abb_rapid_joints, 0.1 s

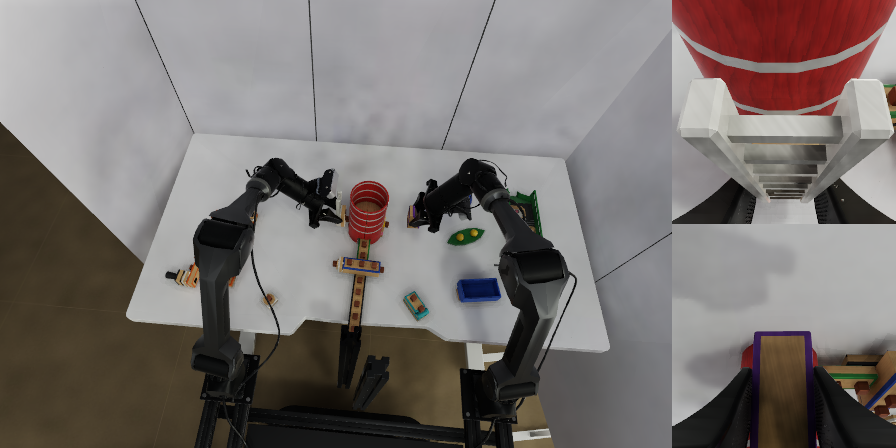R joints 12 115 -94 29 69 94, 393 -122 97, -1 47 -88, -100 1 1, 31. L joints -10 120 -90 -50 66 107, 401 78 74, -5 -72 -69, -100 7 -1, 31. Camera -149 49 993, 49 3 -87, 7 -100 1
T_ROB_R: MoveAbsJ [12.0,114.6,-93.8,28.6,69.5,94.3], vmax, fine, tool0;
T_ROB_R: g_MoveTo 31.1;
T_ROB_L: MoveAbsJ [-10.1,120.0,-90.0,-50.0,66.0,107.1], vmax, fine, tool0;
T_ROB_L: g_MoveTo 31.2;

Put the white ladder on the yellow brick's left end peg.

T_ROB_R: g_MoveTo 0.0;
T_ROB_L: MoveAbsJ [-10.4,120.3,-90.2,-49.6,65.6,106.8], vmax, fine, tool0;
T_ROB_L: g_MoveTo 0.0;
